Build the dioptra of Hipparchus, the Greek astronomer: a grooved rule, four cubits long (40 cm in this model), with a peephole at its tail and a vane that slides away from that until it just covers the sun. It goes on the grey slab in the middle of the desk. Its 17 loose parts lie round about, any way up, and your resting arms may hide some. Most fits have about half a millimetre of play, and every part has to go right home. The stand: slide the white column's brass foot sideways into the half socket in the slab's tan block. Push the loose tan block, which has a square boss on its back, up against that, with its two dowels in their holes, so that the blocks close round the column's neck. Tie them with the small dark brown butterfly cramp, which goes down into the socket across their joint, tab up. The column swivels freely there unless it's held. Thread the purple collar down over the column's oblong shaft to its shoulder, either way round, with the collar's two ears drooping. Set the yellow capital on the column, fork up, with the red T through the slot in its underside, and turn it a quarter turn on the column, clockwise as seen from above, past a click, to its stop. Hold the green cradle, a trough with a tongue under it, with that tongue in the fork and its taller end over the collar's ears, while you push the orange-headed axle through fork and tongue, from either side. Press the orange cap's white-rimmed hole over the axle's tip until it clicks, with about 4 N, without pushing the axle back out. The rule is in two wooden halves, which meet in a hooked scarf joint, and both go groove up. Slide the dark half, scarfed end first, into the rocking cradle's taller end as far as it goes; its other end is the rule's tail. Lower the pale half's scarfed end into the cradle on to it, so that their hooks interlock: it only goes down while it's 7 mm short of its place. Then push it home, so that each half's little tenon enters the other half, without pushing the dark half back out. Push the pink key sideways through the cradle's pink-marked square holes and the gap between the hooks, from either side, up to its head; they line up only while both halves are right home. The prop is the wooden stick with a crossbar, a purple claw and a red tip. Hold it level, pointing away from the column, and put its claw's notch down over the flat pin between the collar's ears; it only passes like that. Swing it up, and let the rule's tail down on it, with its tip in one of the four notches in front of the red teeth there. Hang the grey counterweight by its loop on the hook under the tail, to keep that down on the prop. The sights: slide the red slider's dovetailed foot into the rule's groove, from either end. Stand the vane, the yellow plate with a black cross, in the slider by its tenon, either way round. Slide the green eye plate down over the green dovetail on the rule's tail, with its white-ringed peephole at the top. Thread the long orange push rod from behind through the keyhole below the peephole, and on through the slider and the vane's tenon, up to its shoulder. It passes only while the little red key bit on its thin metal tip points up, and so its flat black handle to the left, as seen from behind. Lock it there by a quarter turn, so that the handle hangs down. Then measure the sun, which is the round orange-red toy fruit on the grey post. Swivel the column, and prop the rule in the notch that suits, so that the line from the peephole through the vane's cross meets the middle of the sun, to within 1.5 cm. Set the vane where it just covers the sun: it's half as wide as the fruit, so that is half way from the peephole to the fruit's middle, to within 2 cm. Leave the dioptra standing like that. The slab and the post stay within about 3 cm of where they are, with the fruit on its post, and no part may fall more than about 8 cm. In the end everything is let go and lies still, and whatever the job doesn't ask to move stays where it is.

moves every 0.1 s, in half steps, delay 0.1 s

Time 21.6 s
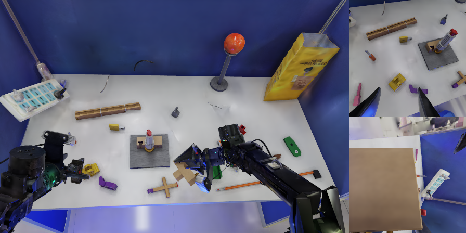C557 R512681320411546496454412512030 L445660317525567570596492473045

R494490498500498508490 L623510536511542478495
R494490498500498508490 L626512527509542478495
R497492497498498506490 L626512512509542478495
R499496498 L626514504507542477500
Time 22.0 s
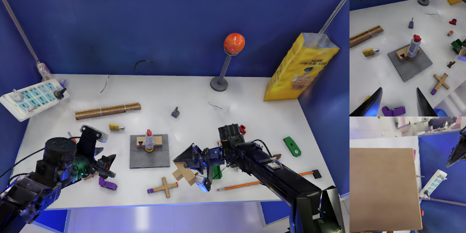C557 R512680320410544496456411511030 L467664321549561562584483449040

L624514489507542477500
L623516478505542476500
L620516467505542476500
L617516457505542476500
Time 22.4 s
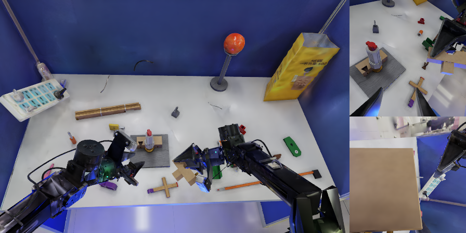C557 R512680320410543495457411512030 L489670317570553547566475429039

L610516445502544478500
L606514438502544478500
L566504459503528484500
L530494484503514490500
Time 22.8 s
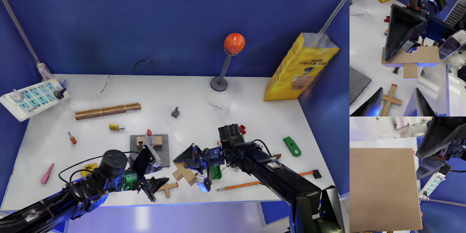C557 R512680320410543495457411512030 L506675307584545529545469416039

L508490500502504494500
L506494500
L506494500
L506494500501504496500
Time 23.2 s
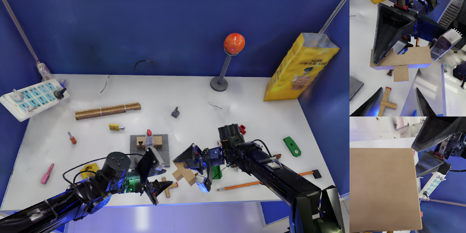C557 R512680320410543495457411512030 L506674307585544528544469416039

L506494500
L504494501
hold
hold
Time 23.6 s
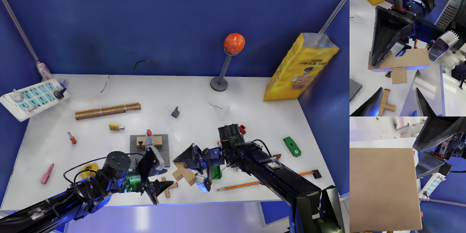C557 R512680320410543495457411512030 L507673307586543527543469415039

hold
hold
L515508506500498500500
L526514510500496500500
L524514509
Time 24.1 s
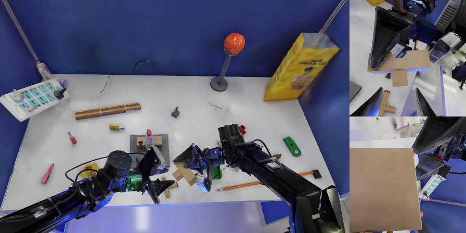C557 R512680320410543495457411512030 L509675308586543527543469415039

L519508512
L517506511502494499500
L516506509
L514506508
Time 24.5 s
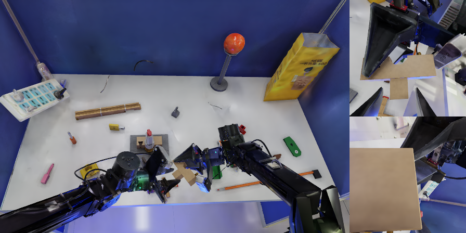C557 R512680320410543495457411512030 L513677309586543529544469416039

L508504509
L508504507
L510506507
L511506505
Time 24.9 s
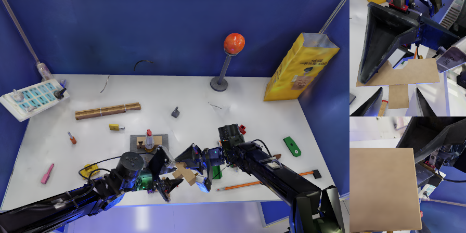C557 R512680320410543495457411512030 L515678310586543529544469416039

L507502504
L503498503
L501496504502498501471
L501496504502498501471
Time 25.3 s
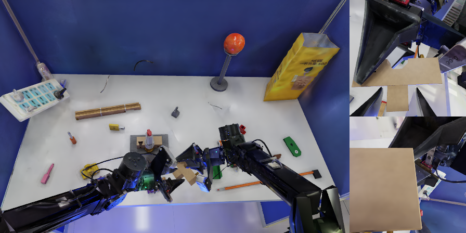C557 R512680320410543495457411512030 L516679311585543530545468417027

L501496502502498501483
L501498502502498501489
L501498504502498501489
L501496504502498499489
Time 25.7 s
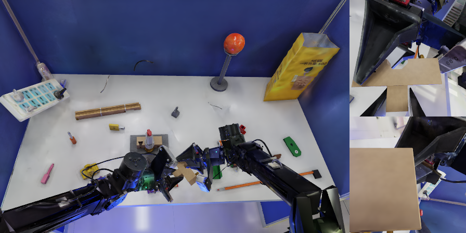C557 R512680320410543496457411512030 L516679311585544530545468417022

L501496502
L501496502
L501496502
L501496502
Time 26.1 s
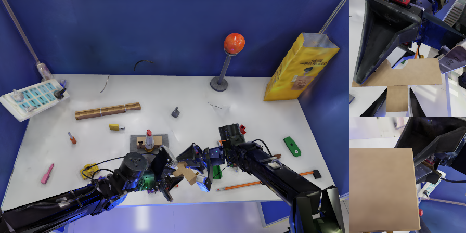C557 R512680320410543496457411512030 L516679311585544530546469417022

L501496502
L501496502
hold
hold
hold
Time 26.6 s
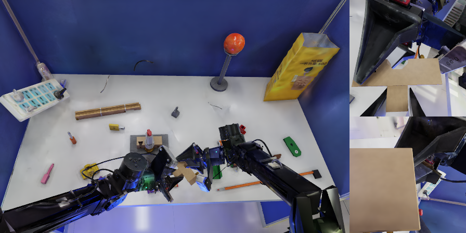C557 R512680320410543496456411512030 L516679311585543531546469417022

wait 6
R499498498499500502514
R499498498499500502512
R503502505502502499508
R510506515506506493500 L495518490492502506490
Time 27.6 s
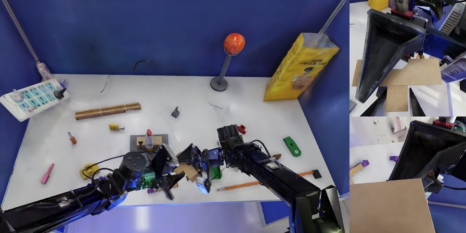C557 R511679318409540492459410513040 L517676312586540533546470416022

R508508515506506493500 L495518490492502506490
R507506512506504495500 L497512491494502505490
R504504507 L498506493
R501502504 L499502496
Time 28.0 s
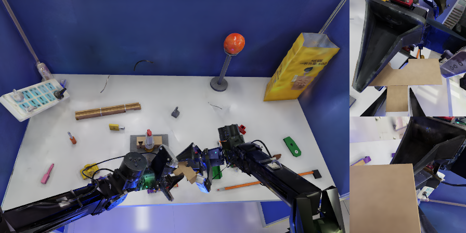C557 R512680319410542495457410512040 L516678311585543531546469417022

R520492504
R541482504
R555474497487510496500
R557468492473518494500
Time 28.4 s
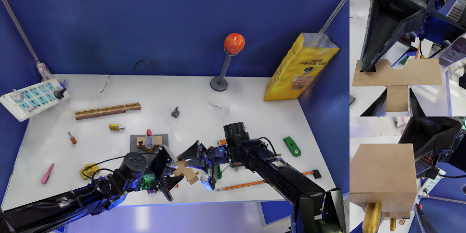C557 R518678321411545498456412514040 L516678311585543531546469417022

R542470492459532492500
R529480492449544489500
R523484494444552492500 L488518519493476510490
R523486500445558494500 L475538541484452520490
